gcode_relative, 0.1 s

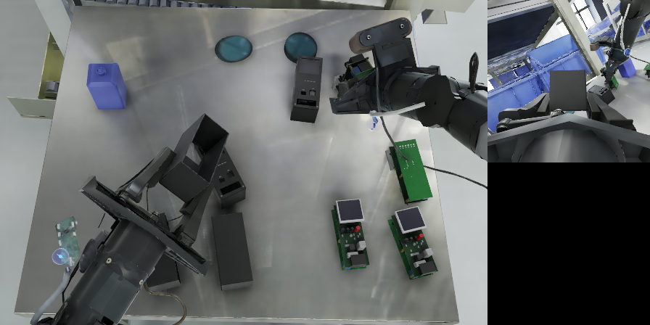R 423 -166 62, 61 24 -76, -36 93 0, 34. L 217 81 182, 88 -47 -2, -41 -74 -52, 40. Camera -4 20 712, 41 -1 -91, 1 -100 2

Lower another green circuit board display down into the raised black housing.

T1 G91 G1 X-3.1 Y0.7 Z7.5 A-0.5 B0.1 C0.8 S0.0
T2 G91 G1 X0.0 Y0.0 Z0.0 A0.0 B0.0 C0.0 S0.0
